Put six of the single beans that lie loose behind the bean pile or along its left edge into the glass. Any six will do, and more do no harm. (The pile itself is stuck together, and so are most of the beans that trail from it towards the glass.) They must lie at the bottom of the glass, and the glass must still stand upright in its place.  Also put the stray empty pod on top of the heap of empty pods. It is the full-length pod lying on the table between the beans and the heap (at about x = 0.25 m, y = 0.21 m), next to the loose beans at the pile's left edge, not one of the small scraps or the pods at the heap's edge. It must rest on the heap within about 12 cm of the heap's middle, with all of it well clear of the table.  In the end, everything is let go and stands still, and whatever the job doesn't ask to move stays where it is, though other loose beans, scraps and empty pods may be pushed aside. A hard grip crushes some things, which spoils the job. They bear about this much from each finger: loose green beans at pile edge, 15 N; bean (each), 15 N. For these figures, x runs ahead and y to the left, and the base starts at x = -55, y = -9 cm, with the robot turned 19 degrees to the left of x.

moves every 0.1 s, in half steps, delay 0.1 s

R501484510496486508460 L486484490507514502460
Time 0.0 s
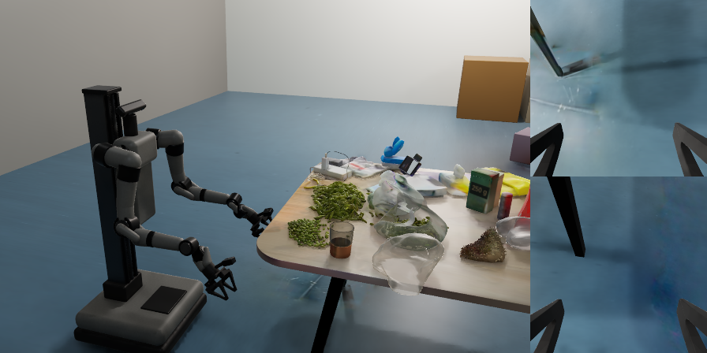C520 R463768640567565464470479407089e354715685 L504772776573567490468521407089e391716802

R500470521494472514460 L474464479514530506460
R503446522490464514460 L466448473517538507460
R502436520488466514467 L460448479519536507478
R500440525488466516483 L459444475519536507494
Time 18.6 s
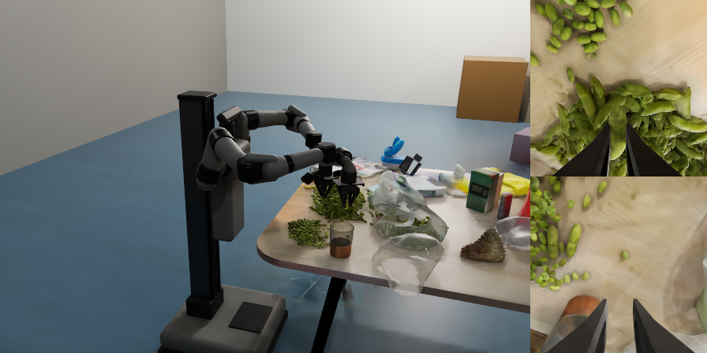C520 R571680652501600499598499521019e483633625 L557689698498600500444499583012e524625782

L547496548501492497500e480482517
L542504545499494498500e483484514
L543506541497494499500
L545502536497492497500
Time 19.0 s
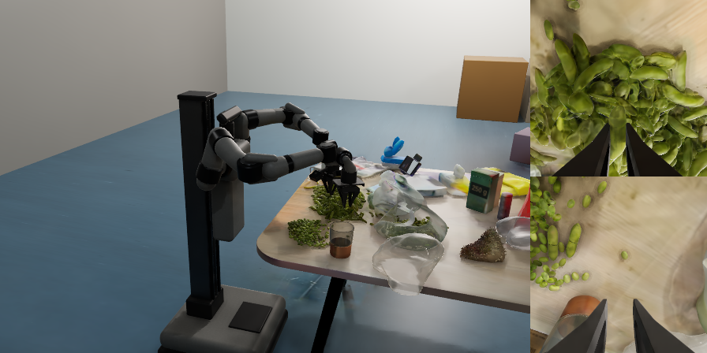C520 R571680652501600499598499521019e483633625 L565690708497600501440497580012e522624786

L533502525497494497500
L522510516
L521512512
L521512512499496496500e496494499
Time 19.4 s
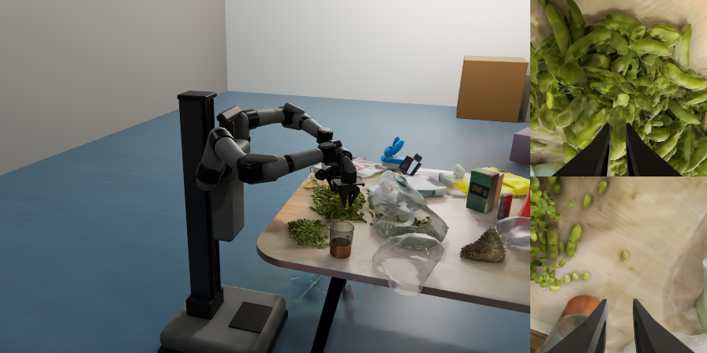C520 R571680652501600499598499521019e483633625 L570691713497600501438498579012e521624788

L519510513499496496500e495490497
L513508508
L515500501496498495500
L516502505
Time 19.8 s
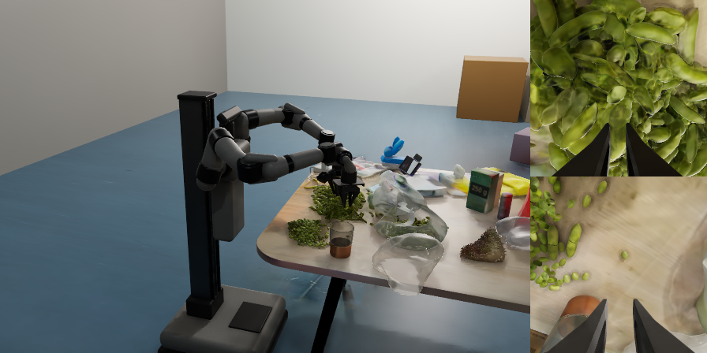C520 R571680652501600499598499521019e483633625 L572695716497600501437497578012e520624788

L516506505
L512504505
L509500503
L509500501
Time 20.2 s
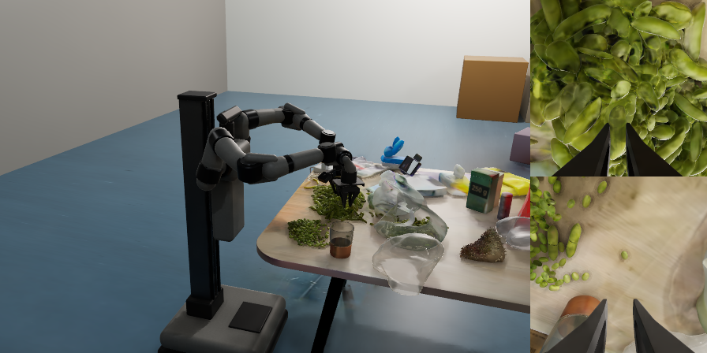C520 R571680652501600499598499521019e483633625 L573695716498600500437499577012e520624788

L509498501
L509498501
L506500500
L504500501
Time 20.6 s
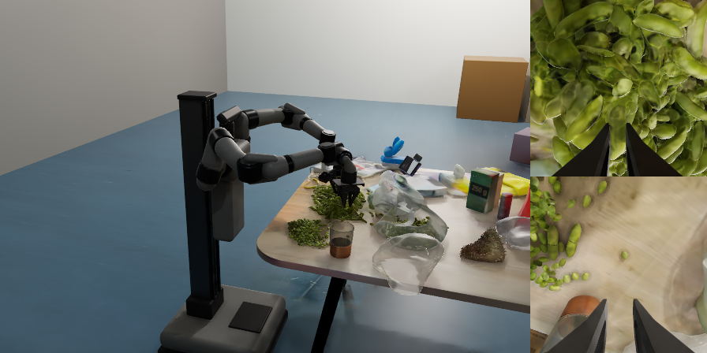C520 R571680652501600499598499521019e483633625 L574695716499600500437500577012e520624788

hold
hold
L500500500500498500518
L501500502500498500518
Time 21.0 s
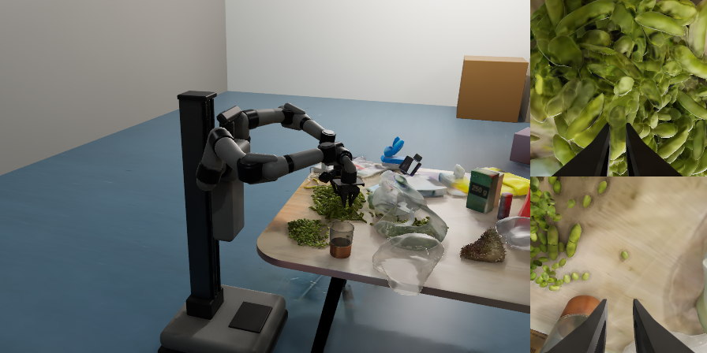C520 R571680652501600499598499521019e483633625 L574695716499600500436500577015e520624788

L502500499500500500512
L506500498499500498505
L506500500
L506500500
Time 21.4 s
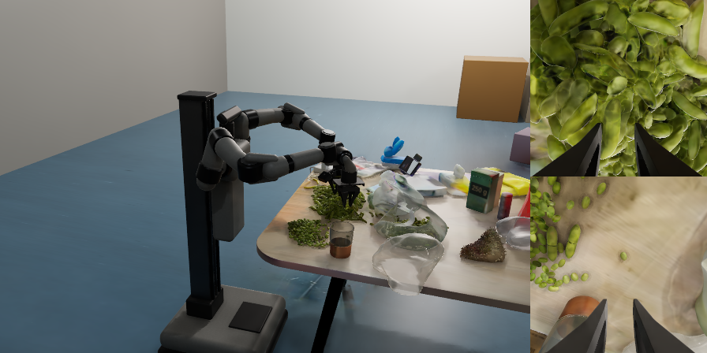C520 R572680652501600499598499521019e483633625 L573695717498600500436499577026e520624789

L506500500
L511470507
L515440514
L522416529502498499517
L521408540502498499516
L521412548500498500509
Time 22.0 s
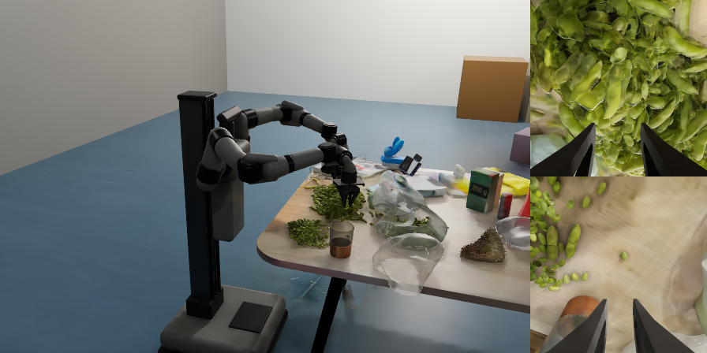C520 R572680652501600499598499521019e483633625 L577684720499600499436500577039e518621790

L520416550
L512448530e485478499
L501482508e492484494
L492500496
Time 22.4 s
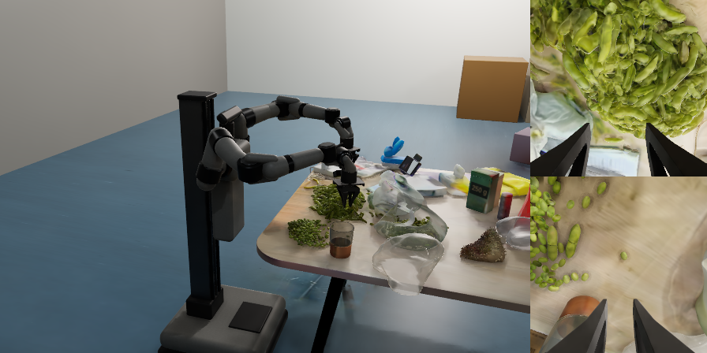C520 R571680652501600499598499521019e483633625 L582670729500600499434501575044e514617791

L492500494
L491500492
L494500494
L494502495
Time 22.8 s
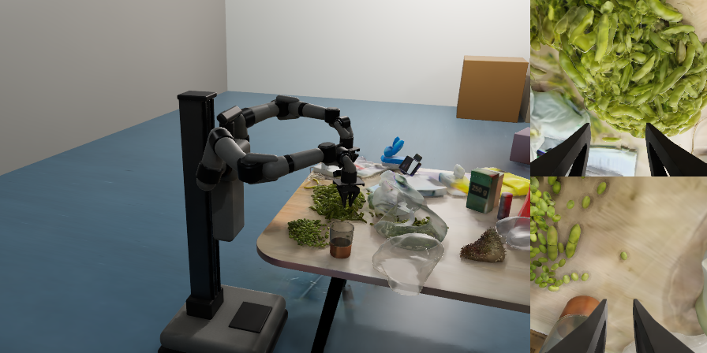C520 R571680652501600499598499521019e483633625 L581670729500600499434500575044e513616791

L497502497
L497500497
hold
hold
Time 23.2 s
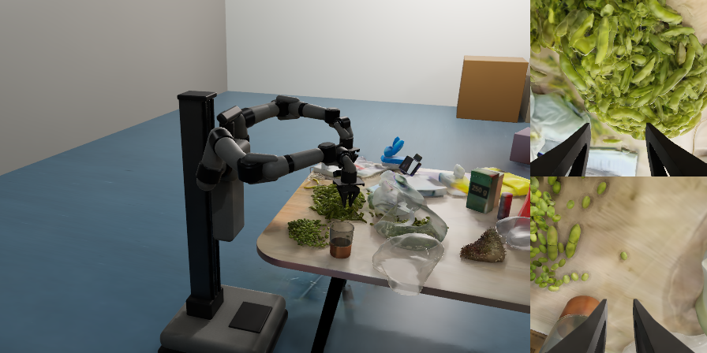C520 R571680652501600499598499521019e483633625 L581671729499600499434500576044e513616791

hold
R503530497500488500500
R506560494499478498500
R506562492500482500500
R503568491501484502500e507502508
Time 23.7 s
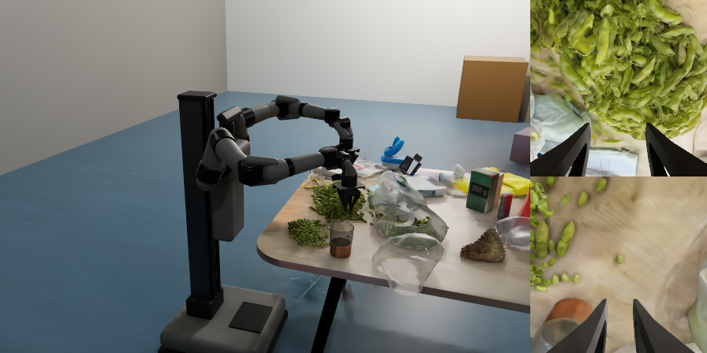C520 R572686652502600499595498531019e484636625 L581671729499600499435500576044e513616791

R508568493500480500500e510498512
R507558496500480500500
R511530501501488497500
R504532501500492500500
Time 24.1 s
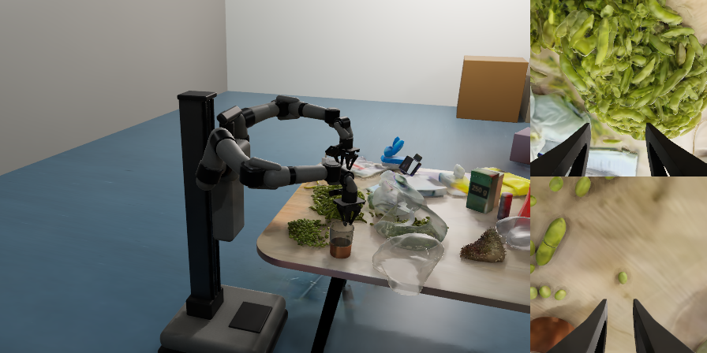C520 R573699650501600499590500543019e485638626 L581671729499600499435500576044e513616791

R504536499500492500500e509500508
R502538499500492500500e507498510
R498530501
R504518505501494497500
